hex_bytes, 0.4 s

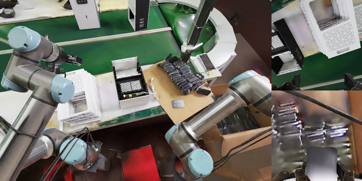R 859 1140 561, 0 100 0, -5 0 100, 61. L -312 588 496, 5 89 46, -99 0 10, 88. Camera 1000, 1 87 50, 100 -1 0

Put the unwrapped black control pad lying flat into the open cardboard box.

5EF53BBB7800800800C19800800800800800800000
